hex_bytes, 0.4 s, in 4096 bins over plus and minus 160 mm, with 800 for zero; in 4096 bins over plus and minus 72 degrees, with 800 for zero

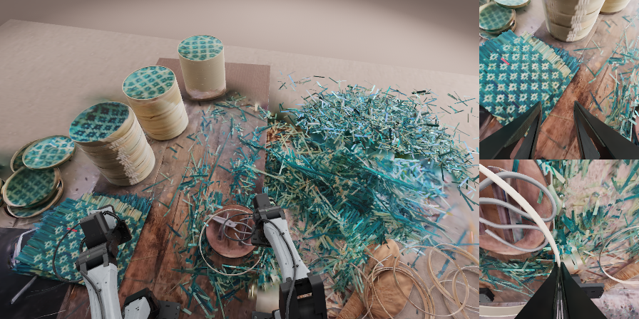R 93 942 274, 2 100 -2, 99 -2 -11, 3. L -424 855 295, -27 78 57, 90 -1 43, 47. Camera 1111, 0 82 57, 100 0 0

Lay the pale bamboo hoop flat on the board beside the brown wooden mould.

57055E8A280A7F0530FFF80080080080080080087A
